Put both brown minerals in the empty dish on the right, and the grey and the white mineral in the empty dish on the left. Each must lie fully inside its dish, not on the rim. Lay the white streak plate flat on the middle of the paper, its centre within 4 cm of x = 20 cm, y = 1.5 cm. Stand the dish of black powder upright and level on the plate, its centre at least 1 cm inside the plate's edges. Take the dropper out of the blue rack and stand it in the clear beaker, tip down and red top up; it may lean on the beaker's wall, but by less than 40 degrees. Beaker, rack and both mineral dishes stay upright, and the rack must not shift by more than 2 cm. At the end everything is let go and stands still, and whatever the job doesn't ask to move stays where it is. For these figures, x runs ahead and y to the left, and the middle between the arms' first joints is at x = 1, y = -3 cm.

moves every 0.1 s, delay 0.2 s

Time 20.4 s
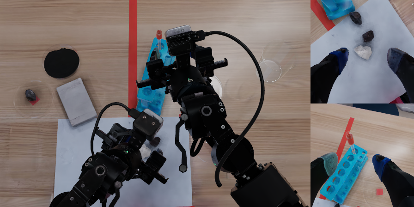C572 R511680337478554582597500526049e555659251 L501708296532584544580501440053e449662232

R492514519 L502528501
R494511515 L503522500
R495508513 L503516499
R497504507501500500460 L504507500500501499460
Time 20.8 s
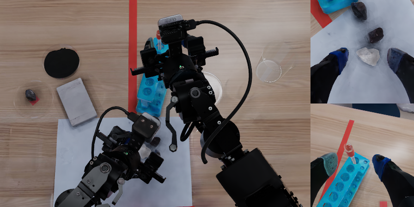C572 R508685345479553582597499525049e550659257 L499719297530584544581502441053e450663233

R498501502501500500460 L504501499500501499460
R499500500500499500472 L504498500501501499460
R499500500500499500492 L504498500501501499464
L504498500500501499464
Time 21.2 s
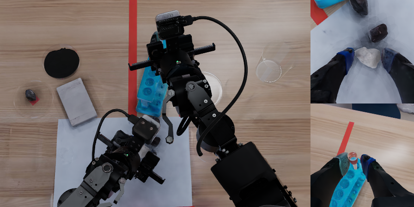C572 R507687348479553582597499525014e548659259 L499722297530585544581502441037e450663234

L503499500500501499464
L503498500
R500493500 L503491500
R500486499 L503483499
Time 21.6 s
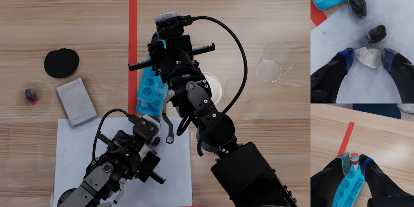C572 R507687348479553582597499526011e548659259 L500722297531585544580502440037e450663234

R499478500 L503471500
R500475502 L501465499
R501483502 L501476499
R501491502 L501491499
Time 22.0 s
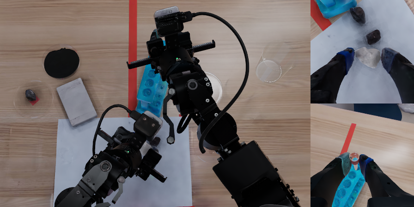C572 R506682347478554581596500527011e549658259 L500714297531585543580502440037e449663233

R501499500 L500501497
L500501497
R502499501 L500500498
L500501498
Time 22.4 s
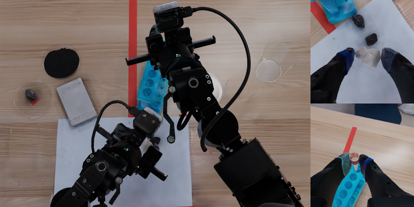C572 R506679348477553582596500527011e550658260 L501710297532584544580501440037e449662233

R501499500 L500501498
R501499500 L500500498
L500500498
R502499501 L500500498
L500501498
L500501498
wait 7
R500487500500500500489 L493500503500496500490
R499474500500500500489 L485500506500493500490
R506465501501502501490 L475499511501490500490
R516466501500504500490 L468499514501488500490
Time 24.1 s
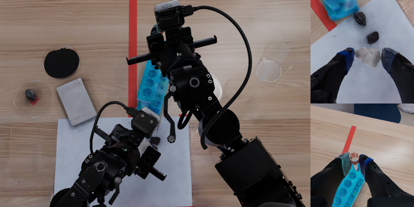C572 R506677347478554581596500527011e550657260 L499711297531584544582501442037e448662232

R529478500498508500490 L469499514501488500490
R534485500498509501490 L473499513501489500490
R537492499497509500490 L475499511500490500490
R523496499499506500490 L484499508501494501490
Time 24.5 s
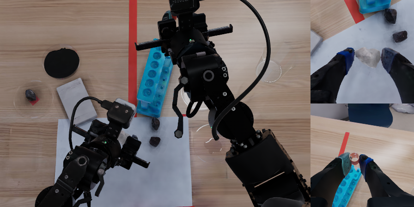C572 R514666348484555582598500519011e554655263 L488711302523584548590501456037e446662231

R522497499498506500490 L484499508501494501490
R529497498497507501490 L481499509500492500490
R538494499497510500490e506499496 L473500512500490500490
R524497499498506500490e500502496 L483500508501494500490
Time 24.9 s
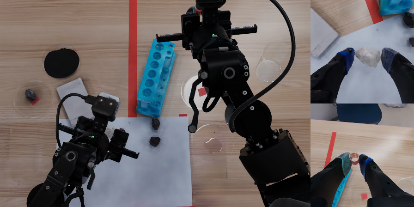C572 R525663348492557582600501510011e557654262 L481710305518584551594501465037e445661231

R521499498498505501490 L482500508501494501490
R528499497497507501490 L479499510501492500490
R538498498497510500490 L473500512500489501490
R524499499498506500490 L483500508500493501490
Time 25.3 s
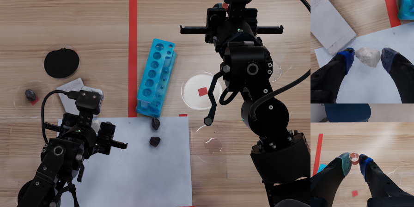C572 R537661348500559580600501499011e559654261 L473710307513584552597500475037e444661231

R523501498497506500490 L484499509501494501490
R530502498496508501490 L479499511501492500490
R540500499496511500490 L473499514501490501490
R525501499498507500490 L482498511501494501490
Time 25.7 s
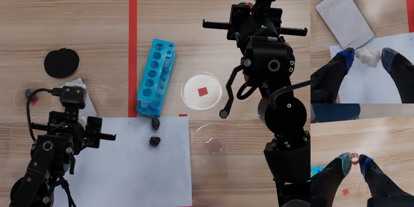C572 R548660348508562578599501489011e563652261 L466711310507585553599500486037e444661231

R524501499498506501490e500500500 L483498511501494500490
R531503498497508501490e502499500 L479498512501491500490
R538503498496510501490 L473498514501489501490
R524503499497506500490 L483498510501494501490
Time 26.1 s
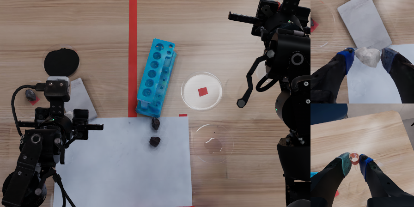C572 R558660348515564576598501480011e565651261 L459711312503585553600500494037e443661233

R521510501496505500490 L481498510501493501490
R522522502494505501490 L474498513501490500490
R521523501494505502490 L474498514501490500490
R512527502494503503490 L472501514501490501490
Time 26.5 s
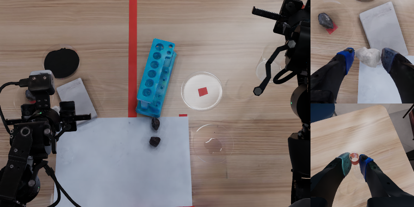C572 R571663348523568569595499469011e566650261 L450711316495585553600500508037e443661235

R505533505493501503490 L470505515500488500490
R501527503494500502490 L477503513501491501490
R498528502494500503490 L487508510502495501490
R499532505493500503490 L492516507501497500490
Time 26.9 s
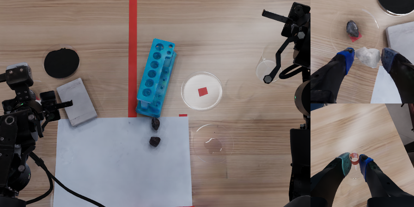C572 R577672349524573564594499465011e565650263 L440712319489585551598501521037e443661239

R499527502494500503490 L496515503
R499525502494500502490 L499509504
R500527504494499502490 L501507505
R499527502494499502490 L502508504
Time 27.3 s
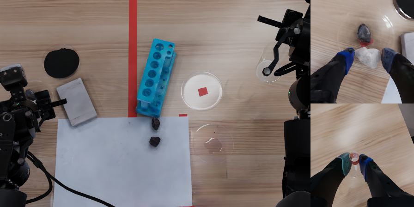C572 R577683351522579557594499465011e563649266 L435718321485585550596501527037e443661242

R499520500496500502490 L502508503
R498509501498500501528 L502503504501500500514
R497504500499500501528 L502500503501500500513
R497502500500499501521 L502498504502501500511
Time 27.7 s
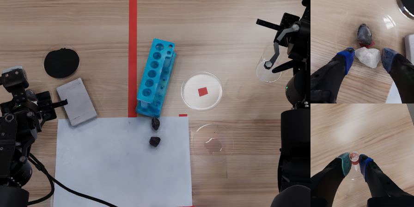C572 R578691352521583552594499465014e561648269 L435721321485585550596501527037e444661243

R498502500 L502498504
R498502499 L502499503
R498502499 L501499503
R498503499 L502499503
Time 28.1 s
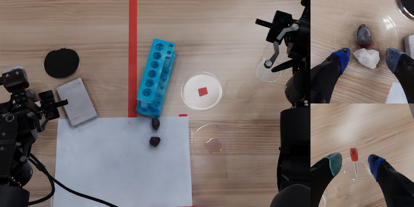C572 R577691352520583552594499465037e561648269 L435721321485585551596501527049e444661243

R497494495 L501492502
R495487490 L501485502
R492479479 L501474503
R490476470 L499469501
R489484473 L498472503
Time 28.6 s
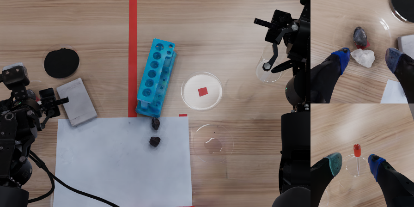C572 R575687349519583553594500466037e562649267 L436717322486585551597500526049e444661242

R491494481 L498481503
R493502484 L498488500
R495502487 L498490500
R497501490 L498492501
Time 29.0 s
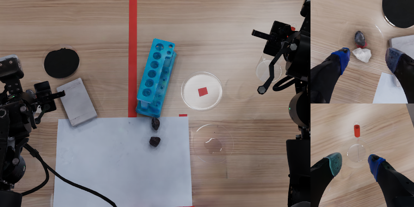C572 R572681341519582553594500466037e565651259 L437709322486584552597500526049e442661241

R498501491 L498492501
R497502491 L498492501
R497502491 L498492501
R497502491 L498493501
